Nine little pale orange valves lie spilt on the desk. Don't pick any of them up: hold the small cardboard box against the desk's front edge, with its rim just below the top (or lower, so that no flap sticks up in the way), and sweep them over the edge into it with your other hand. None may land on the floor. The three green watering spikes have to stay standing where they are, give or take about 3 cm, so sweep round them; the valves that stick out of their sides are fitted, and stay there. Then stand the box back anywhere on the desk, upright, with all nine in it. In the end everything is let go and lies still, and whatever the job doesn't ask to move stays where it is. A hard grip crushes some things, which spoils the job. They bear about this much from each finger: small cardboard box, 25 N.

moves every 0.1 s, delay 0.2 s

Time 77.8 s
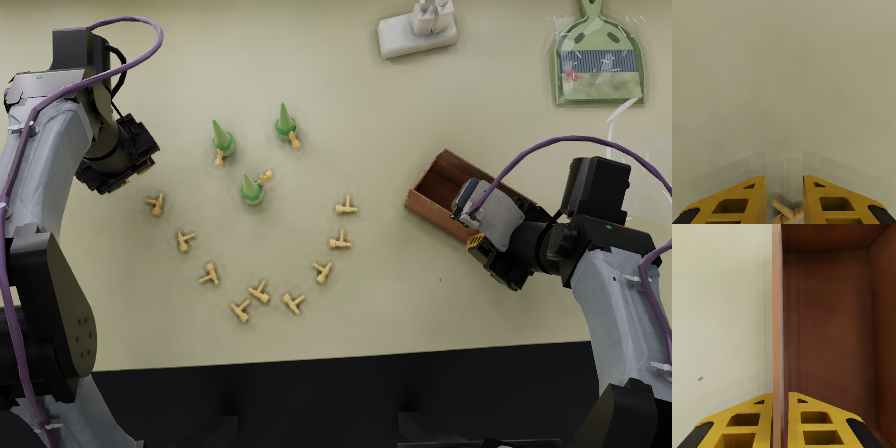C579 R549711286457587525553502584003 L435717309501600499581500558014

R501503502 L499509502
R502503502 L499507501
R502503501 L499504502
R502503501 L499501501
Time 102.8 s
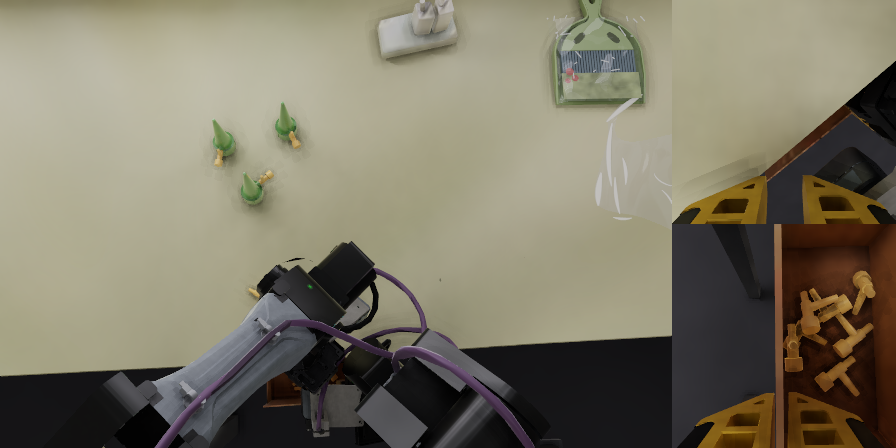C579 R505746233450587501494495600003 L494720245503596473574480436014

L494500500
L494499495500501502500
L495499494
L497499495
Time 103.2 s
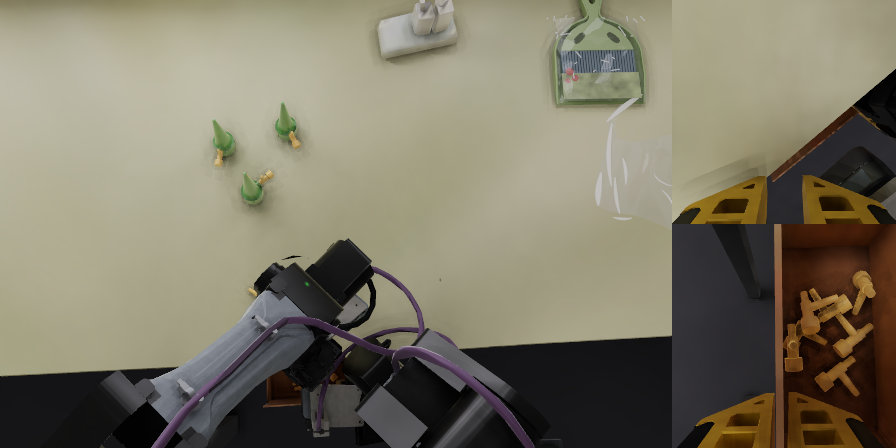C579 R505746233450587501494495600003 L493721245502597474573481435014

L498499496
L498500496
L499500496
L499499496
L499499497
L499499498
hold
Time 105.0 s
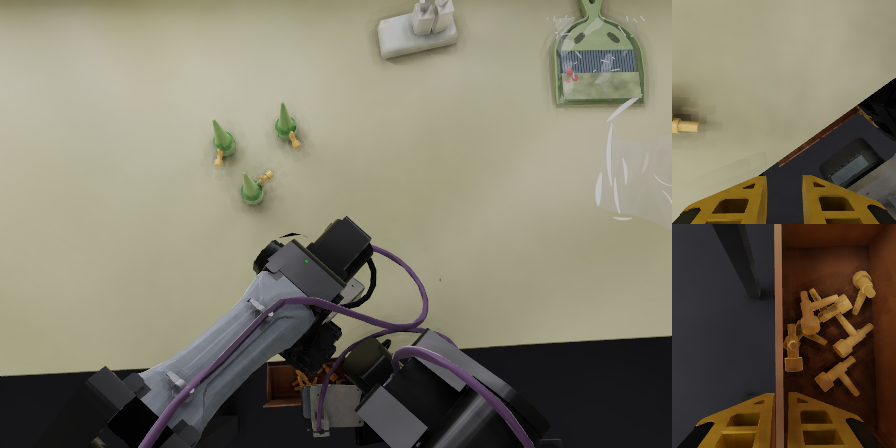C579 R505746233450587501494495600003 L491713257500597476586488451014

R470497503506502502500 L496512566509463509500
R470498504504502501500 L500523563510470505500
R482500507503504500500 L497535538506481504500
R494502506501504498500 L496542520503489503500
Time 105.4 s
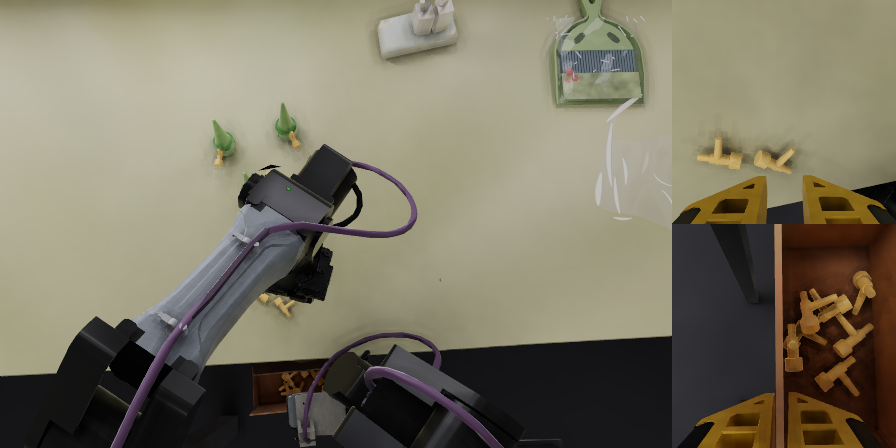C579 R496745233448585504491490599003 L489716274498598481599499483014

R504504502500504497500 L505523506503495498500
R504503501500503497500 L512506496502498494500
R504503500500503497500 L509499483498498495500
R503502500500502498500 L504496472495498497500
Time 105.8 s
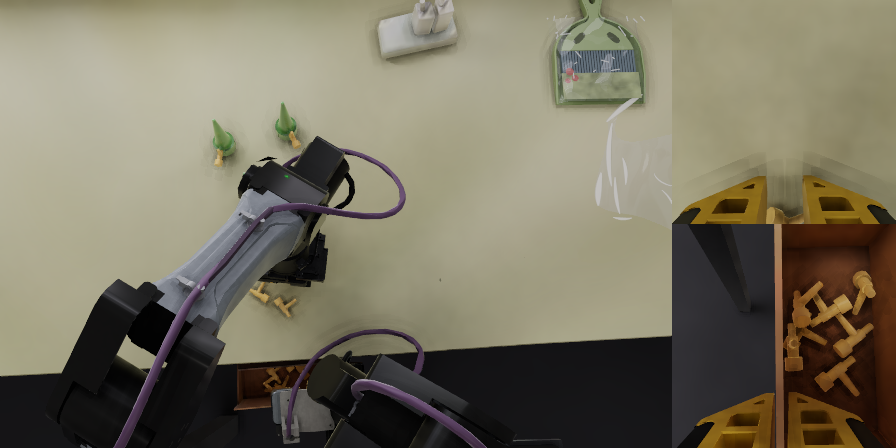C579 R495745233448585506493489599003 L487722274497598481599501489014

R503502500 L501498463493498497500
R503502499 L500498460492498497500
R502502499 L500498459491497497500
R502501498 L501498460490497497500
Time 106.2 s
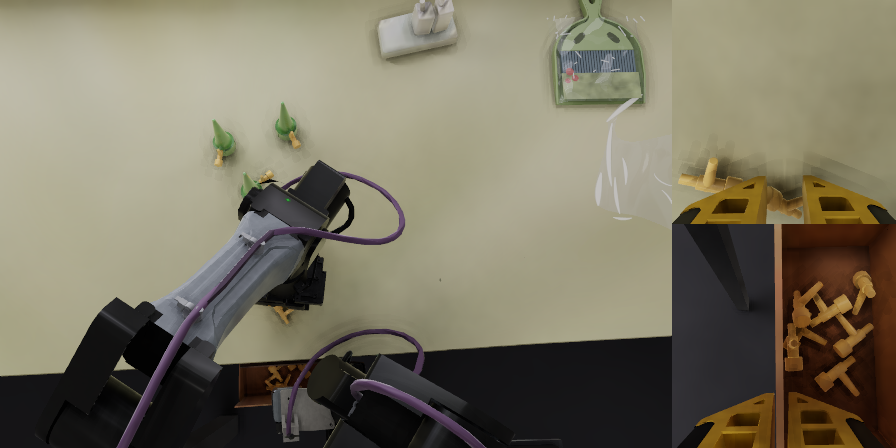C579 R495746234449585507494489599003 L486721262496597475599501488014

R502501498 L506499467494497496500
L510501473497497494500
L509501476499497494500
L508502479500497494500
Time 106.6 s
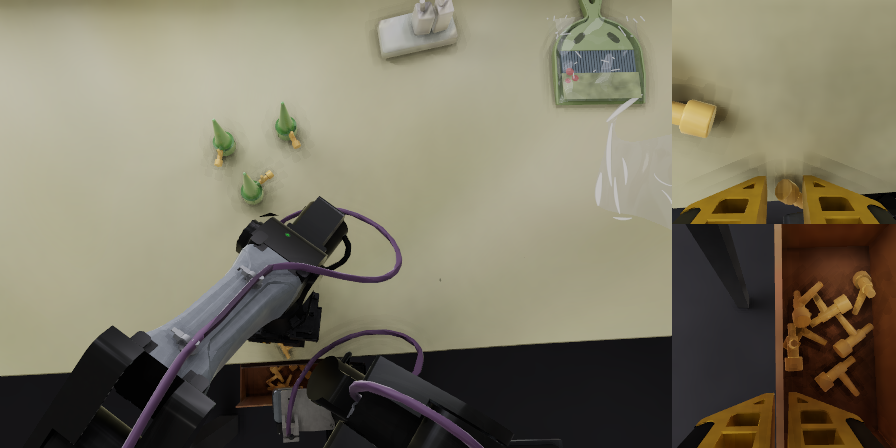C579 R496746234449586507494489599003 L486721250496595469599500488014

L509499489499497495500
L510495497499497496500
L501482514501494499500
L492470526503491502500
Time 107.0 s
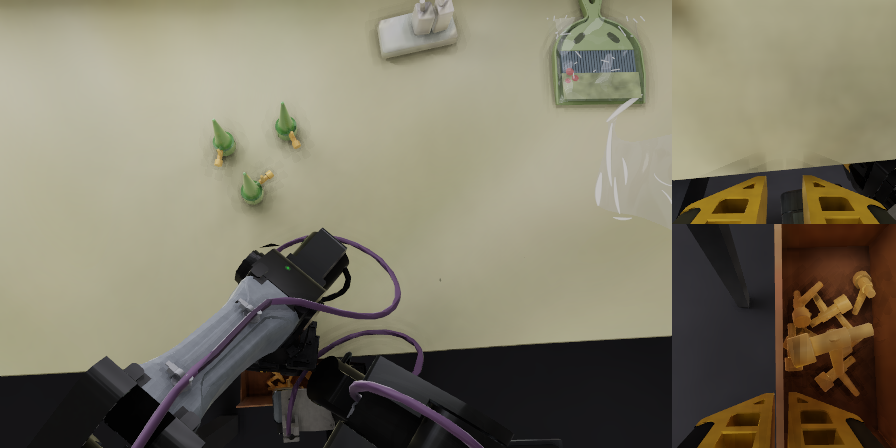C579 R496746234450586507494489599003 L485721245497595468599500489014

L489467555512479500500
L487471579521468499500
L481488586523461502500
L478501586522459504500
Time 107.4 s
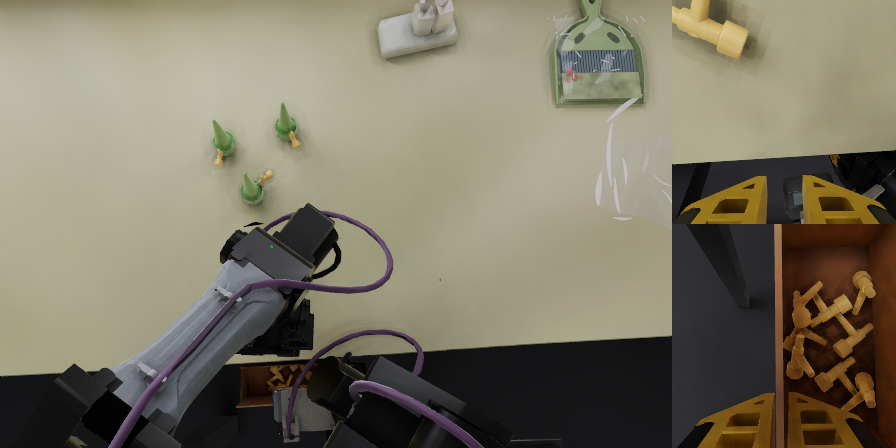C579 R496746234450586507494489599003 L481713259503597478599500511014

L482513577519466503500
L485522570516474502500
L489533545510484502500
L493539525506491502500
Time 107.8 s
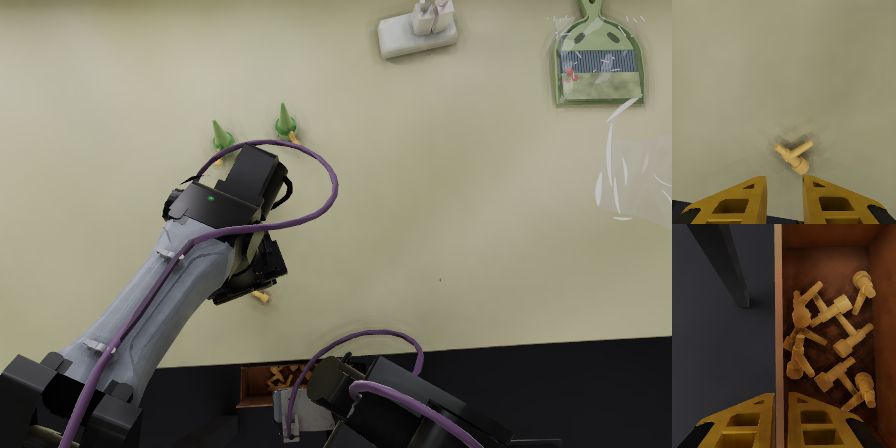C579 R496746234450586507494489599003 L474715275503600490591501541014

L507522511505496497500
L518507501504499493500
L521499486500501493500
L523497471495503493500
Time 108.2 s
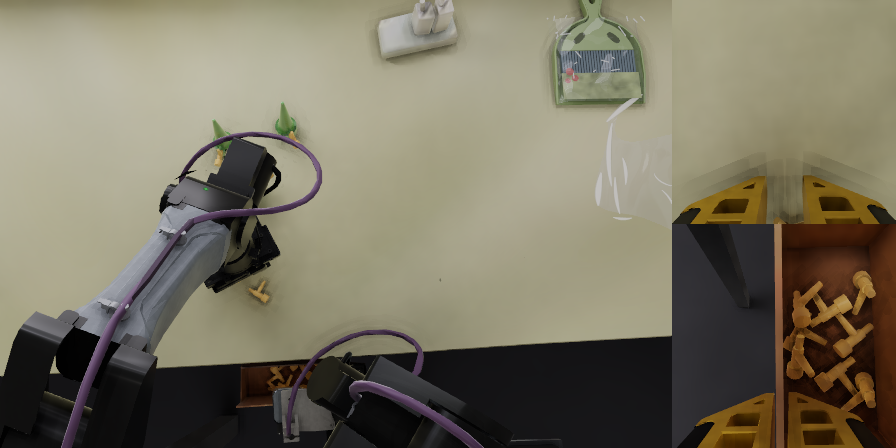C579 R496746234450586507494489599003 L472722277502600492588502547014

L524497461493510493500
L524498456491516492500
L522498453489519493500
L520498452489520493500
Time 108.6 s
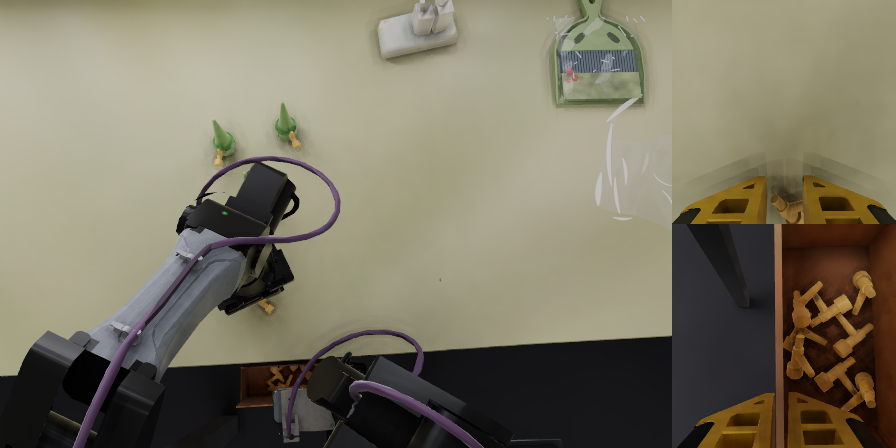C579 R496746234450586507494489599003 L479721266504599487592501538014

L518498455490519493500
L516498457491518494500
L512498463493510495500
L509499467495503496500
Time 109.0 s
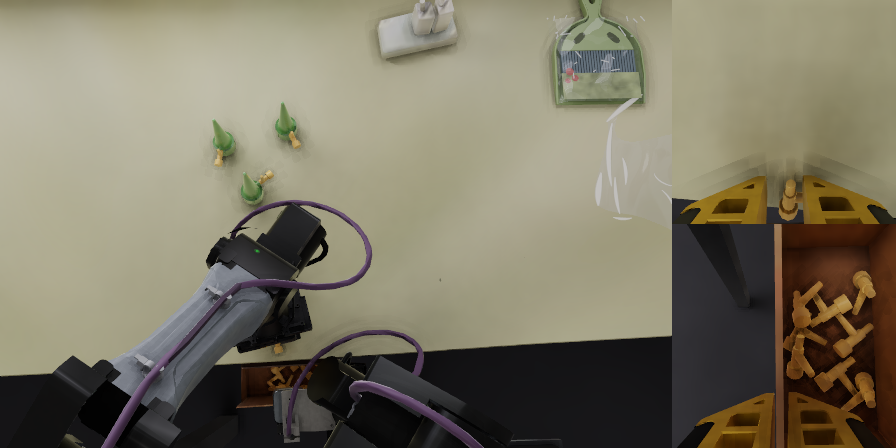C579 R496746233450586507494489599003 L485721251504597476598501518014

L509500482498499495500
L512501496501498494500
L506483516503499495500
L497465528505500497500
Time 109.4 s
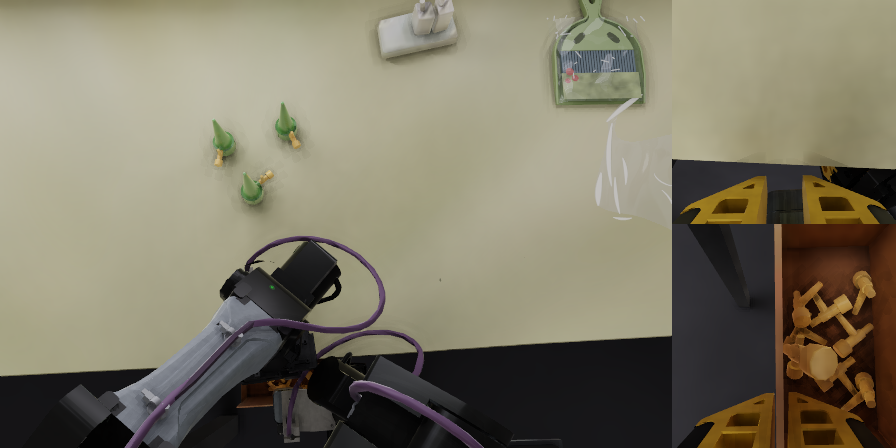C579 R496746233450586507494489599003 L486721244503596473599501515014

L479444536508502498500
L462432540512504499500
L440433535517507503500
L427438529520510506500
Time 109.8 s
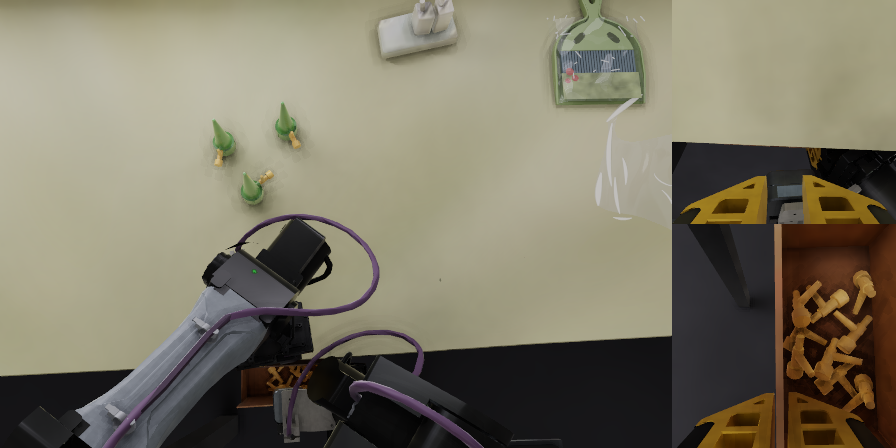C579 R496746233450586507494489599003 L479705255508598484598495518014

L421444532525512508500
L419446539530513508500
L424451536529515507500
L429454531526516505500
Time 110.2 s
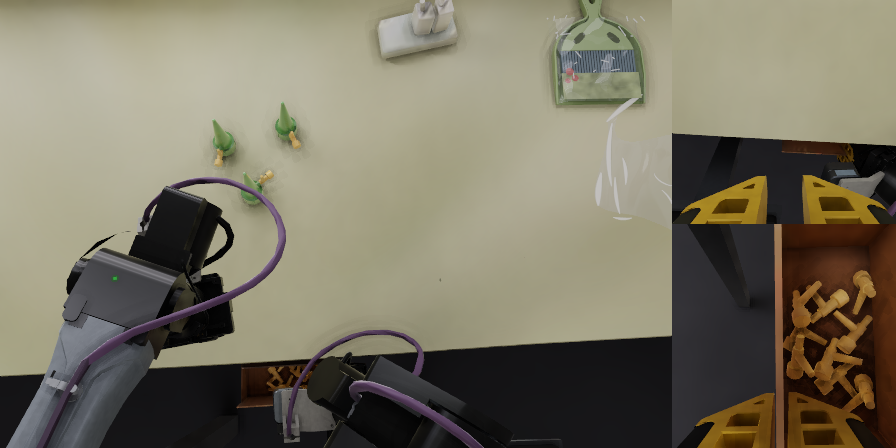C579 R496746233450586507494489599003 L454688262503600509599495516014

L439464526519517506500
L448472524515516505500
L466480521511515503500
L478485519509512502500
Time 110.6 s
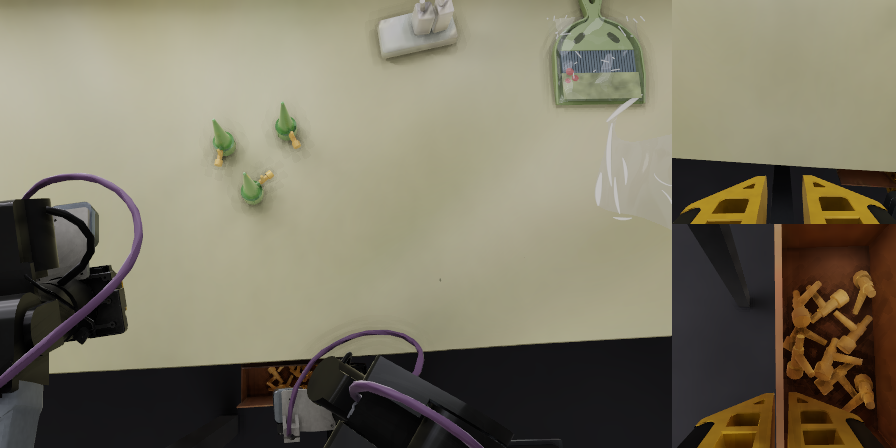C579 R496746233450586507494489599003 L433679265497597524599500511014

L490488519507510500500
L495490519506507500500
L497490518506505499500
L498491518507504499500
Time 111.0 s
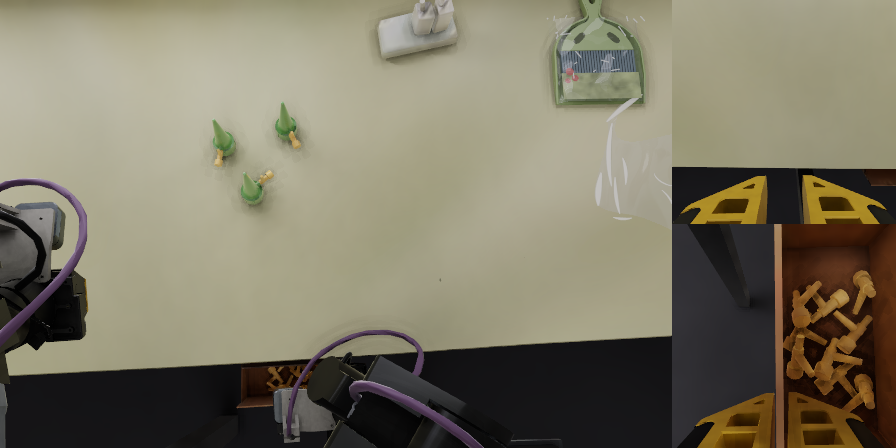C579 R496746233450586507494489599003 L429678265497597525600502505014

L498491517507503499500
L498490517507503499500
L498492515506502499500
L498494512505502500500
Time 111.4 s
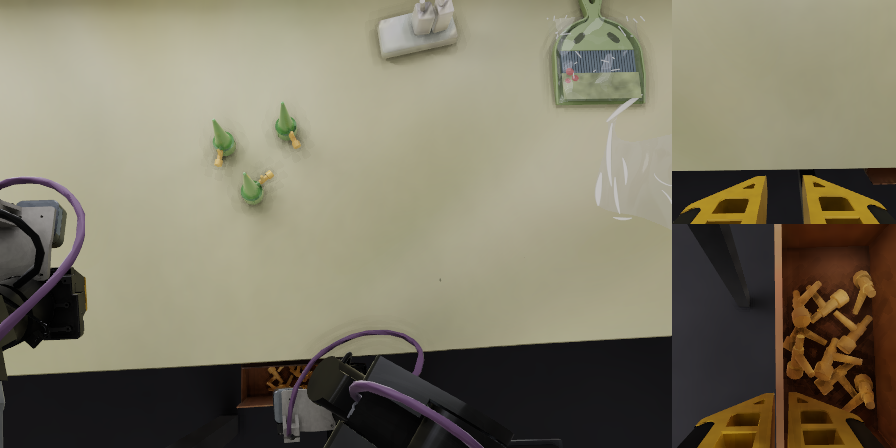C579 R496746233450586507494489599003 L429678266498597526600501503014

L498497509504501500500
L499498507
L499498505
L499499503
